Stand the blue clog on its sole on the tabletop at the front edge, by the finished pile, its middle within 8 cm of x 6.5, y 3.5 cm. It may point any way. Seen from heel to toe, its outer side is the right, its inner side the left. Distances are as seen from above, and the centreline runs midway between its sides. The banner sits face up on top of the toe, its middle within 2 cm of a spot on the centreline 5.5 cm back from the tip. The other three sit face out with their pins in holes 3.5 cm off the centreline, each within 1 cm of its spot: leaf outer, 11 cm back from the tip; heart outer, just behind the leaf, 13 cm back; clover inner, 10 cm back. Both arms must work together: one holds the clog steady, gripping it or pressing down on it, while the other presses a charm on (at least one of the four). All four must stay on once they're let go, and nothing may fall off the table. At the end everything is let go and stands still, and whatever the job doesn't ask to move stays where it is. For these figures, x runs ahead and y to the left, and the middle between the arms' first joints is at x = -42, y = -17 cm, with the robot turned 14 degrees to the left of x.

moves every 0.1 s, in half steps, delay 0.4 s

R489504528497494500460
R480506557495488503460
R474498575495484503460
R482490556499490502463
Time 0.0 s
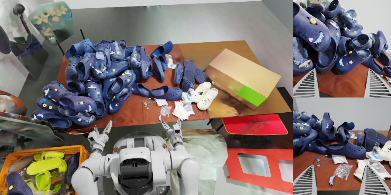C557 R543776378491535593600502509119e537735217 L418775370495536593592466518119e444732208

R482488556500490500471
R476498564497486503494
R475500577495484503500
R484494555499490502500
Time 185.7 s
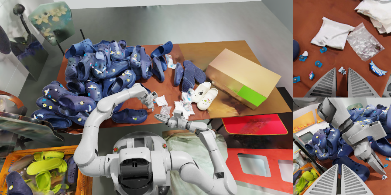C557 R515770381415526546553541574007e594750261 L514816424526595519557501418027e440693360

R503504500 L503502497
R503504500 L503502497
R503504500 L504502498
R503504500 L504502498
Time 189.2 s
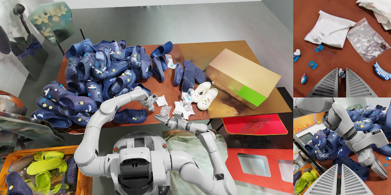C557 R515771381415526546553541574007e594750259 L515824424527594519558500418016e443698359

hold
hold
L500496503
L500496503
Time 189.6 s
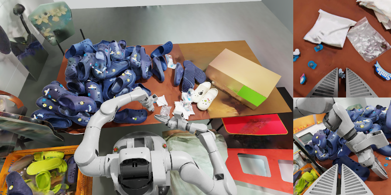C557 R515771381415526546553541574007e594750259 L515825424527594519558500418016e444698359

L499494502
L499494502
L499496502
L500496503
L500496503500500500495
L500496503500500500495
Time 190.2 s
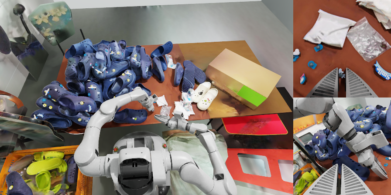C557 R515771381415526546553541574007e594750259 L515824424527594519558500418016e443698359

L502498501500500500495
L502498501500500500495
L500498500500500500495
L500498500500500500495
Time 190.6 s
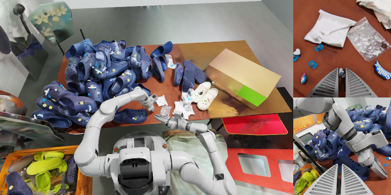C557 R515771381415526546553541574007e594750259 L515824424527594519558500418011e443698359

L502498501500500500495
L500498503500500500495
L500498503500500500507
hold
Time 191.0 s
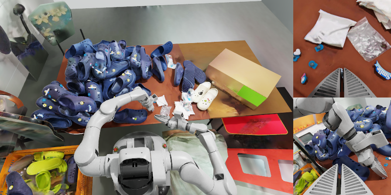C557 R515771381415526546553541574007e594750259 L515824424527594519558500418006e443698359

hold
hold
R497498503504496501500 L500468500498500499500
R496498505510492501500 L498440499
R493496508514492499500 L499422502500498497500
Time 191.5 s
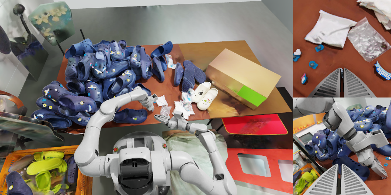C557 R515771381415526546553541574007e594750260 L515824424527594519558500418006e443697359

R495496506510496501500 L495450506
R495496506510494501500 L490452502495492490500
R493496508516492500500 L490440494489488479500
R495494509513492501500 L483448501490490484500
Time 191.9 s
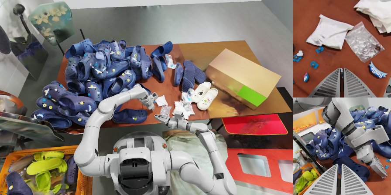C557 R515771381414523544550537578007e594750261 L516815423528594518558498419006e439694360

R493492508514492502500 L480456498489488482500
R492494509518490500500 L492448488484484473500
R492492512523488501500 L485448490481482470500
R494490513523488501500 L481458491483482471500
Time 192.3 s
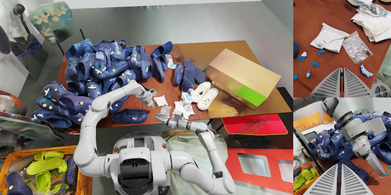C557 R514770382412520542547530583007e593751263 L514805423536592515562488422006e430690360

R495490514523490501500 L486458488481482470500
R494490513523490499500 L488458487481482470500
R494490513521490500500 L486458488481482470500
R494490513523488501500 L488456487482482469500
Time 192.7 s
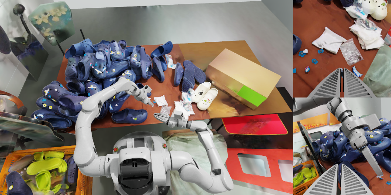C557 R513770384408514538540519590007e592754266 L513794420552585509565467432006e416690359

R494492513523488501500e504504541 L485458487482482469500
R494488516523490501500e508500542 L486460485481482470500
R495488514523488499500 L483462483481482470500
R494488513523488501500 L482464481481482470500
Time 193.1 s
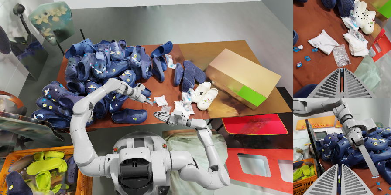C557 R513769385406510533534507594007e591756271 L512785418566575506564448443006e405693356

R495490514523488501500 L477470480481482470500
R492488515523490501500e507496546 L477472477481482470500
R492486515524490500500e514488547 L474476472481482470500
R497488516524490500500 L473478471481482470500
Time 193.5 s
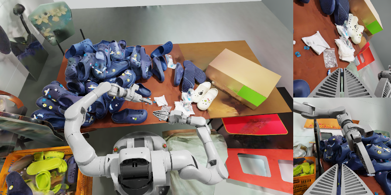C557 R512768387403505525525491596007e591758280 L509775414581558506556427461006e391698349

R495486517523488501500 L470484468481482470500
R491486516523488501500e495498554 L468486467481482470500e452542439
R491486516523490501500e501492554 L467490465481482470500e456540435
R495484517524490500500 L466498460480482469500
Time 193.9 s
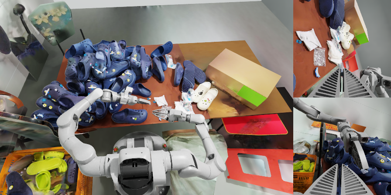C557 R510768388402502519518478596007e591758287 L505769410590543509544414475006e382703341

R491484516521490500500 L466498462480484472500
R487486515518492500500 L471496469483486477500
R488490511516492500500e505486539 L477496477487488481500
R485488508510496501500e513482528 L482496481492490485500
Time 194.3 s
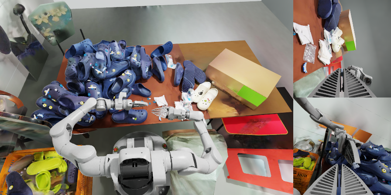C557 R509767390401500510510463592007e589759298 L499764403596522517524403492006e372710329

R487484512507500501500 L486498485492492488500
R482488505504498501500 L489498488492494491500
R482494500e512484513 L491498489494496492500
R483496501e521480513 L492498491495496493500
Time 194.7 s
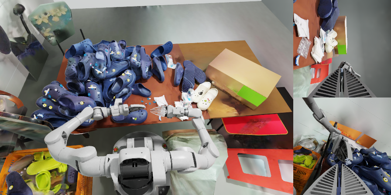C557 R507766391400499505505455589007e587759304 L495763398597512523512401501006e368713322

R492490506506498500500 L492498493495496493500
R490488505 L492498493495496493500
R487492502e512486511 L494500492495496493500
R487498499e517482507 L497500495497496495500
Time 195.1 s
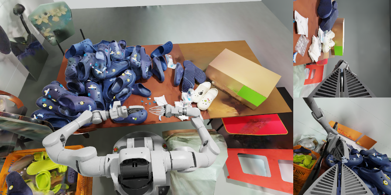C557 R504766392400499505505453588007e589756306 L493762396596506526505400506006e366713318

R499488504
R499488504
R497492500
R497494500
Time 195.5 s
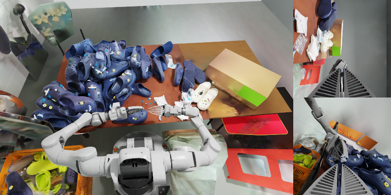C557 R502766392400499504504452587007e591754308 L492762394596503528501400508006e366713316

R497494500
R497494500
R497494500
R497494500
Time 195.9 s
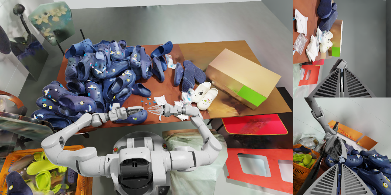C557 R502765393400499504504451587007e592753308 L492762394596503528500400509006e366714316

R497494500
R499496502
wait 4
R494498500503500500500
R492496501
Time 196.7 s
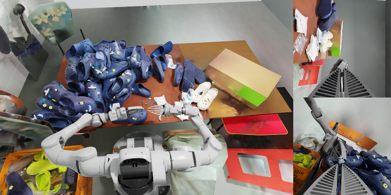C557 R502764393400498504504451587007e592753308 L492762394596503528500400509006e366714316

R487498499506500500500
R490500499
R490498499506500500500e513484509
R490496499e516480509
R493488505507500498500
R495490503
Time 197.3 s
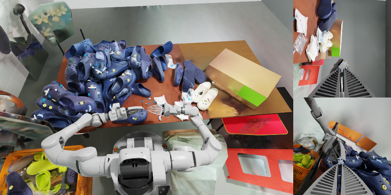C557 R500764393400498504505449586007e592753309 L492762394596503528500400509006e366714316

R491500498504498498500
R489500498
R487498499504500498500e506492505
R490500499e509490505
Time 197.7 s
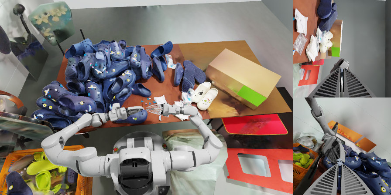C557 R498763393400498504505447585007e593751310 L492762394596503528500400509006e366714316

R493500499
R490500499
R487502497
R490504499
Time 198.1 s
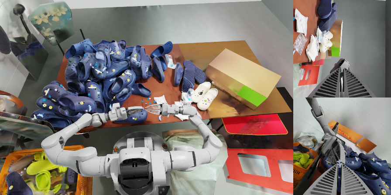C557 R496762393400498504505445584007e594751310 L492762394596503528500400509006e366714316

R491504498
R490504499
R490506499
R490506499
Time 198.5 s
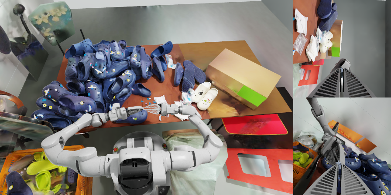C557 R495762393400498504505445583007e594750311 L492762394596503528500400509006e366714316

R490504499
R489504498
R500500500
R500500500 L501500496
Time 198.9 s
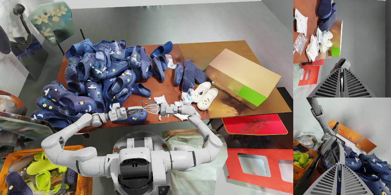C557 R494762394400498504505445583007e594750311 L492762394596503528500400509006e366714316

R502500501 L503500497
L503500497
L503500497
hold
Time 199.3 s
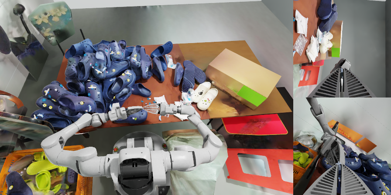C557 R493762394400499504504445583007e594750311 L491762395596503529501400509006e365714316

hold
R501502498500502500522
R503502500500502500522
R502508491510500498513
R500512484520498499500
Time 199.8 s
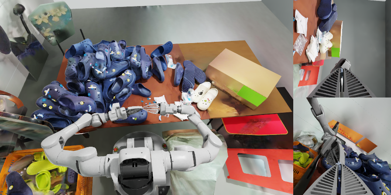C557 R493762394400499504504445583007e593750311 L491762395596503529500400509006e366714316

R499510489514498499500
hold
hold
hold
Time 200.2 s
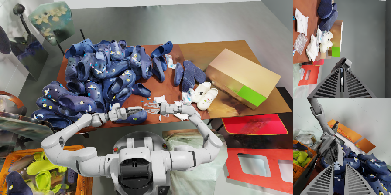C557 R494762394400498505505441581027e593750311 L491762394596503528500400509006e366714316

hold
hold
hold
hold
R498502499
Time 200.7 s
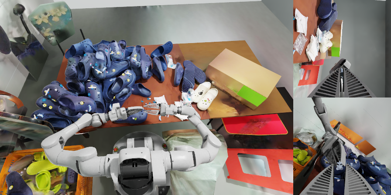C557 R494762393400498504505438578027e592752311 L492762394596503528500400509006e366714316

R496502499
R494500500
R494498500
R493498499
R494498500
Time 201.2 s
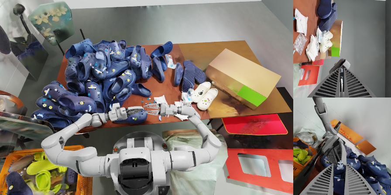C557 R494763393400499504504438578027e592752311 L492762394596503528500400509006e366714316

hold
hold
hold
hold
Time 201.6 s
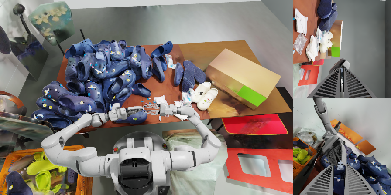C557 R493763393400498504504438578027e592752311 L492762394596503528500400509006e366714316

R497500500
R496500499
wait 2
R500500500500500500492
R500500500500500500492
R500500500500500500485
R500502500500500500487
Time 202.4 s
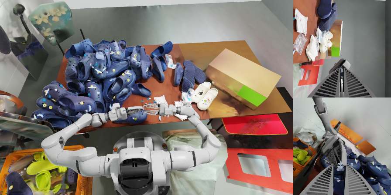C557 R492763393400498504504438578027e592752311 L492762394596503528500400509006e366714316

R500502500500500500489
R500502500500500500493
R500500500500500500493
R500500500500500500493
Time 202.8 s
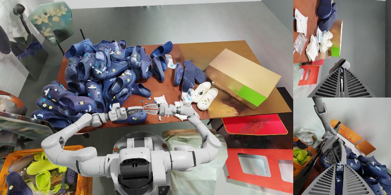C557 R492763393400498504505438578017e592752311 L492762394596503528500400509006e366714316

hold
hold
hold
L498500499500500500514
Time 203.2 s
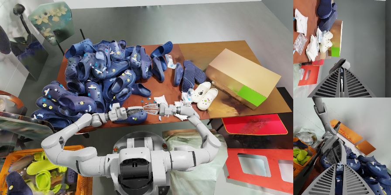C557 R492763393400498504505438578017e592752311 L491762394596503528500400509006e366714316

L498500499500500500509
L501502498500500500506
hold
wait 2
R517504505498500493490 L489504498509508508500
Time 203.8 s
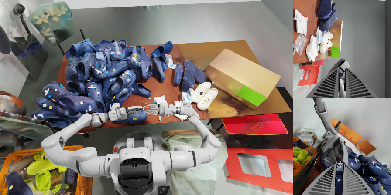C557 R492763393400499504504438578016e592752311 L491761395596503528500400509013e366713316

R535510509495500488490 L474508499515516516500
R524518518492502479490 L475502504521520518540
R503522524491502474490 L483498507524522518540
R490524526491500471490 L492496506525522520540
R489522528491502474490 L493494508525522520540
R487526523490502472490 L493494505524522518540
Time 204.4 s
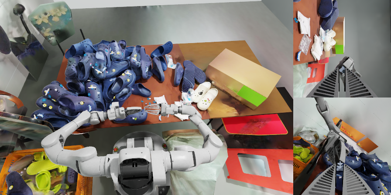C557 R496765395400506505500440580016e595749312 L488765394597511520511401499030e366712319

R486528522488500471490 L495496503524522518540
R487524523490500472490 L495496503524522518529
R486522525490500472490 L495496503523522520515
R485524524490500472490 L495496503523524520505
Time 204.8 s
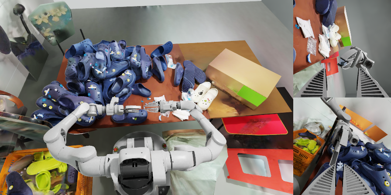C557 R493769400403524505491447584016e598743315 L486767394597523508525405480091e369708324

R483520525491502474490 L495496503524524518500
R483520525491502474490 L493496505524522518500
R485520524490500472490 L492500503523522520500
R483518525490500472490 L490504499523524520500
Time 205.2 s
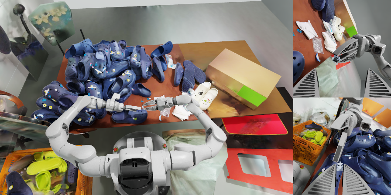C557 R491775404409542502482457588016e597740322 L484769394593538498534415460118e372704330

R483514528493500472490 L489504501523524520500
R482514527491500474490e469470563 L487504502523524520500
R483514528491502474490e466464563 L485506502523524520500
R490508536493504472490 L480508504523524520500
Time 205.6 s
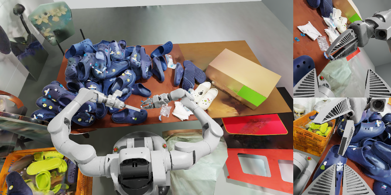C557 R488780408419558499476468591016e592738331 L482771396585552492538429441119e375699335

R487512533493502472490 L478510507524522521500
R485516526491502474490 L474514509525522520500
R485516524491502474490e448454559 L471518509524524518500
R486520522491502474490e450446557 L464522511523524520500
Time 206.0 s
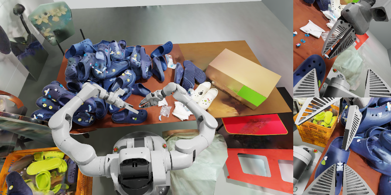C557 R485785412431572495471479594016e585733342 L477775397574566489537446425119e377694338

R488508529493502475490 L460522513523524520500
R487510521493502475490 L460522513523524520500
R491522513491500474490 L460524513523522520500
R493526508491500474490e433452537 L461526511523522520500
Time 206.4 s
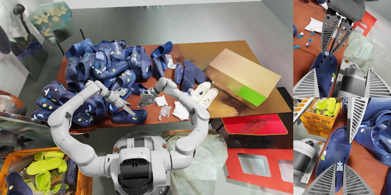C557 R483791415446583489469493595016e574728353 L470781399561579491531466412119e378690339

R493518508494502476490 L462526510518520519500
R494504510498502485490 L475516504512514513500
R497506503496500489490 L483516501508508507500
R502508501496500489490 L486520501506506505500
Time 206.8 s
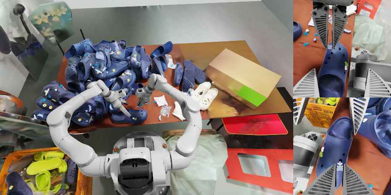C557 R481797416462591482469506595016e562721360 L461787403547588497521485403119e378687339

R499504504498500490490 L486524504506506505500
R499502504498500493490 L490522502505504504500
R500502503500500494490 L492518501503502503500
R503502503500500494490 L493516499502502504500
